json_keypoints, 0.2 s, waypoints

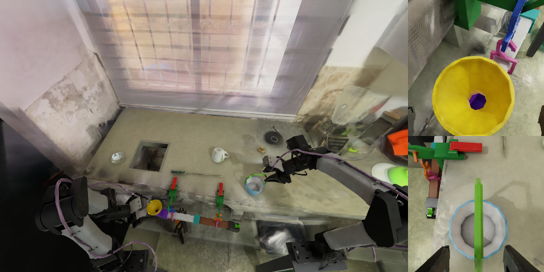R 279 -230 155, 8 64 -77, 99 -13 0, 39. L 216 333 -16, 28 -73 -63, -94 -33 -4, 89. Camera -79 64 875, 64 -3 -77, -4 -100 0
{"right": {"points": [269.7, -306.3, 246.9, 250.1, -225.9, 155.2, 308.8, -233.6, 155.0]}, "left": {"points": [182.8, 420.3, 59.2, 164.3, 315.1, -18.0, 267.4, 350.6, -14.0]}}

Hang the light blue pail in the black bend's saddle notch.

{"right": {"points": [268.6, -306.8, 247.2, 268.4, -228.3, 155.9, 288.2, -230.8, 155.9]}, "left": {"points": [183.0, 420.4, 59.3, 164.4, 315.1, -18.0, 267.9, 350.7, -13.8]}}
